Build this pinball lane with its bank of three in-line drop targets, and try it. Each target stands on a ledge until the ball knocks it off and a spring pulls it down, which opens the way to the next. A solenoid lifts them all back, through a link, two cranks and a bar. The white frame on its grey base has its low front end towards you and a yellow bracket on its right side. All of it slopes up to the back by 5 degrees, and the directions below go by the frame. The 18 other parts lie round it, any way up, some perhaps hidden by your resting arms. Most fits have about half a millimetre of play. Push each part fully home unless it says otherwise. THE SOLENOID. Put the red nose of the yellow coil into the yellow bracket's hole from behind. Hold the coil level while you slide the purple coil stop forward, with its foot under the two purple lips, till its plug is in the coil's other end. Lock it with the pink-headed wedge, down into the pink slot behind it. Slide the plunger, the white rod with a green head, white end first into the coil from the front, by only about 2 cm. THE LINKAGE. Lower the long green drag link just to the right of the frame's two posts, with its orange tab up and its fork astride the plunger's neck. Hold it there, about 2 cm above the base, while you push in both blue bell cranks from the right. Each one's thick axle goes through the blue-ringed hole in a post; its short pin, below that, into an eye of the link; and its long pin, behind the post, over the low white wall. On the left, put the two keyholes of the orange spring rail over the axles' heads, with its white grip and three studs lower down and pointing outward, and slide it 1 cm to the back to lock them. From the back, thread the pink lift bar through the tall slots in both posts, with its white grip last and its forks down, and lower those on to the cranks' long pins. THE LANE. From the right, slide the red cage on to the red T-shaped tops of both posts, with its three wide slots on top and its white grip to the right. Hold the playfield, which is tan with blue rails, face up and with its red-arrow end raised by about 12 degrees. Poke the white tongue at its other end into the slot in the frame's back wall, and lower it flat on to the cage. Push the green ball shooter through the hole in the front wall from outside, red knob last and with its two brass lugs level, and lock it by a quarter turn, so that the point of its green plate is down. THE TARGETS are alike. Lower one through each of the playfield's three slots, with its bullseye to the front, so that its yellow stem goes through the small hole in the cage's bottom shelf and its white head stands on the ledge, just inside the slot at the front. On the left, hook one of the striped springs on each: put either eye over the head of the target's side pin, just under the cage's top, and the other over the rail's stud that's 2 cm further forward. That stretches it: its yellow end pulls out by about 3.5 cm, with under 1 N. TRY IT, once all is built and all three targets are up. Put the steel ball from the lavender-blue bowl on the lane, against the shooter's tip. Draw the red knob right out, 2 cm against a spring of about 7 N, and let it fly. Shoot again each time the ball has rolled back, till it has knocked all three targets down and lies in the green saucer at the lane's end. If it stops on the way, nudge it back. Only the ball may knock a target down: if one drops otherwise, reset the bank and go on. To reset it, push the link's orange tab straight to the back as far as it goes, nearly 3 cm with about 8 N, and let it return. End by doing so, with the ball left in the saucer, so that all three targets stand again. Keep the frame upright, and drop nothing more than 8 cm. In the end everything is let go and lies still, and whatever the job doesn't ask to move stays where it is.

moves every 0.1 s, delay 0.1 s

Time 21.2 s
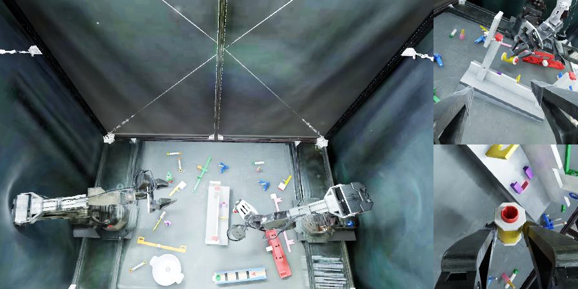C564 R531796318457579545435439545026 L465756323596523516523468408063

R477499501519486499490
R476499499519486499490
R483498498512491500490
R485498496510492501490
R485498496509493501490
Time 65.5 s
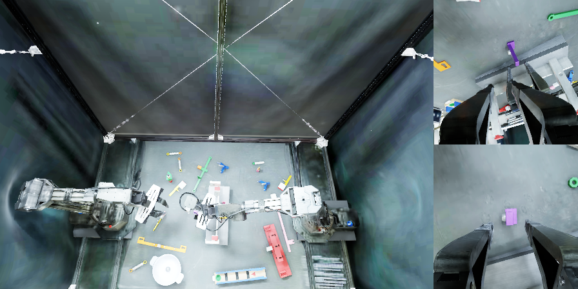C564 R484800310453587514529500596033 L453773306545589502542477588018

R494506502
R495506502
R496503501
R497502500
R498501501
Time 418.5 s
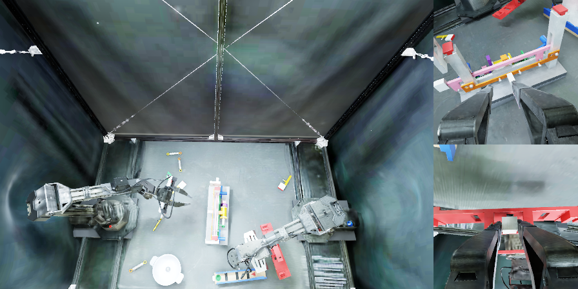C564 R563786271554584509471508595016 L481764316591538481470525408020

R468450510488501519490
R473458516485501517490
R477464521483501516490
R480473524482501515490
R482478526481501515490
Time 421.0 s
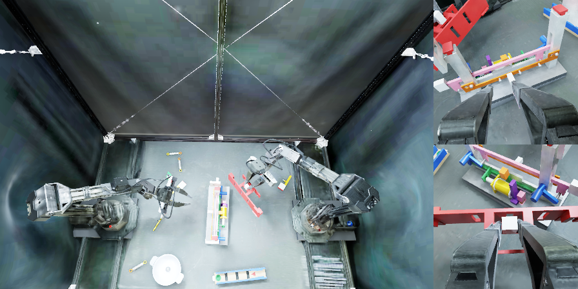C564 R540769332439561449442510581016 L481764316591538481470525408020

R497520525493504508490
R497524526492502510490
R498529530491503511490
R500530533492505512490
R499529534493506513490
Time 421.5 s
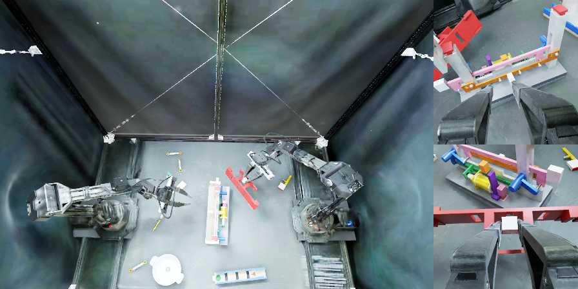C564 R539781344430546445441506581016 L481764316591538481470525408020

R500527533493506512490
R501522529495506511490
R502518525496506510490
R501515522497506508490
R501512519497505506490
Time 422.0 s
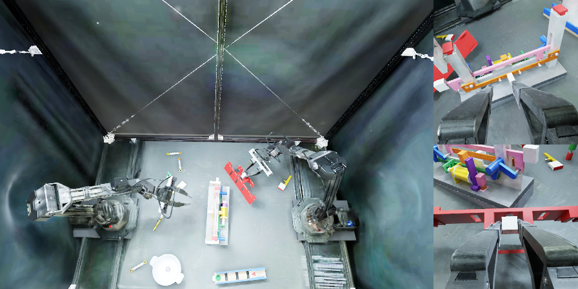C564 R540790352422533447445502583016 L481764316591538481470525408020

R501509516498504505490
R502508514498504504490
R501507513498504504490
R502506513498504503490
R502506512498503503490
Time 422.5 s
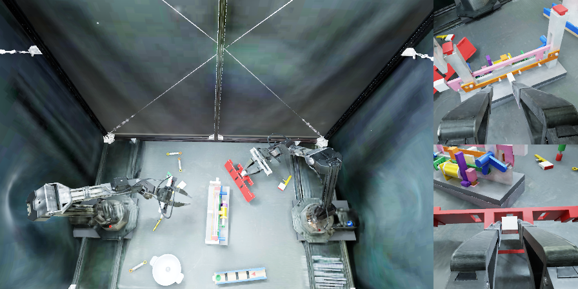C564 R540793355418527450448500585016 L481764316591538481470525408020

R502506512499503503490
R502506512499504504490
R501504511498503503490
R501503509498503502490
R500501507
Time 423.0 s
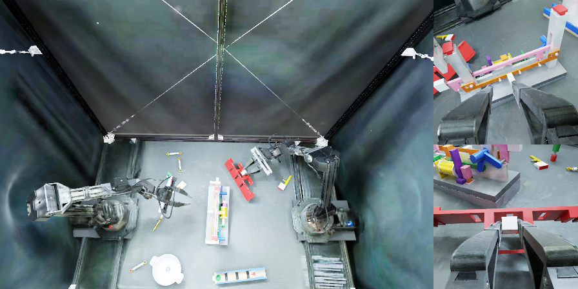C564 R540795357416525451449499586016 L481764316591538481470525408020

R500501507
R501501506
R501502506
R501502506
R501502506
R501502506
R501502506
R501500505
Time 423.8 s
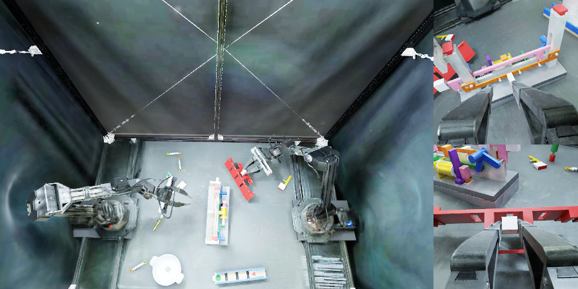C564 R540795358416524452450499587016 L481764316591538481470525408020

R500500504
hold
hold
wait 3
R500503500
R500508500
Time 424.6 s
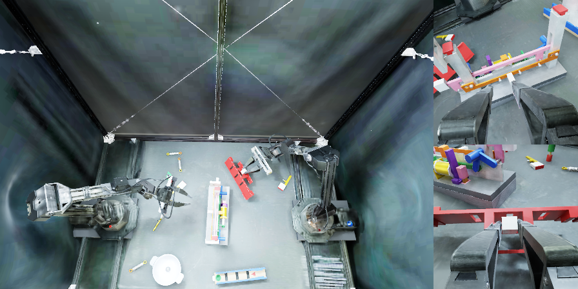C564 R540796359415523453451499587016 L481764316591538481470525408020

R500510500
R500510501
R500509500
R500508500
R500508501
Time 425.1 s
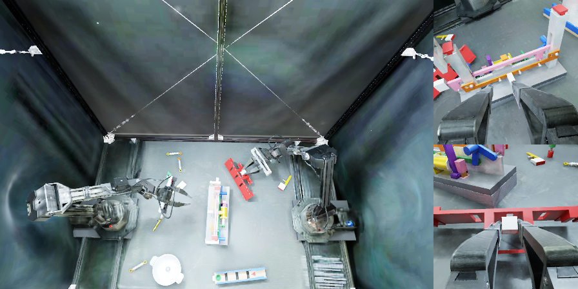C564 R541799359415523452451499587016 L481764316591538481470525408020

R500508500
R500506500
R500504500
hold
hold
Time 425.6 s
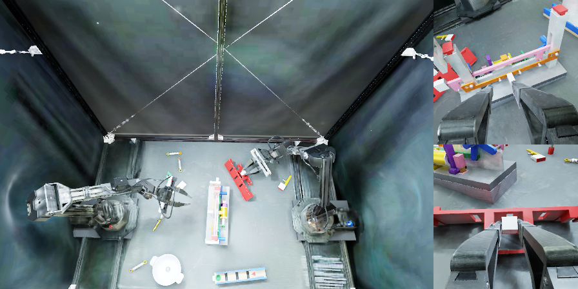C564 R541802359415523452451499587016 L481764316591538481470525408020

hold
R500500501500500500520
R500500501500500500520
R500500500500500500516
hold
hold
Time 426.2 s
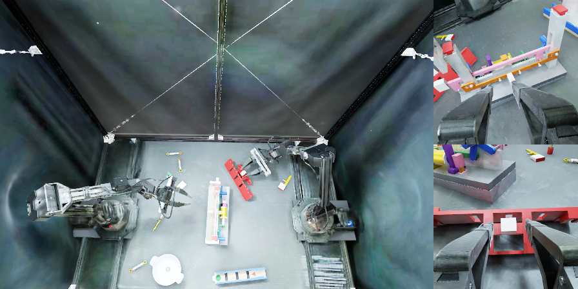C564 R540801359415523453451499587034 L481764316591538481470525408020

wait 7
R502500500501500496500
R503500501503500493500
R504498502507500488500
R504496501509500485500
R503496499510499483500
